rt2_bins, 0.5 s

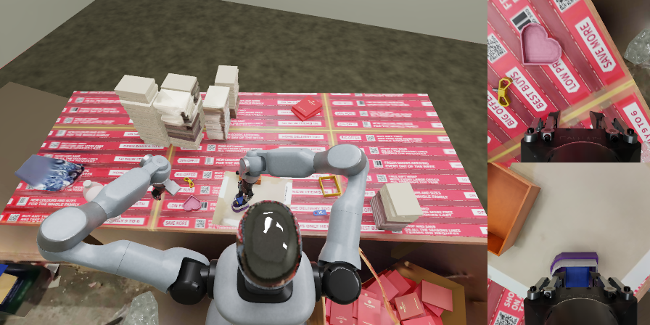R 415 81 40, -10 20 -97, -89 -45 0, 35. L 397 432 112, 15 21 -97, -82 57 0, 46. Camera -154 36 1192, 56 3 -83, 3 -100 -2

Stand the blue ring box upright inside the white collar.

0 128 128 128 128 128 129 127 128 128 128 128 128 128 137
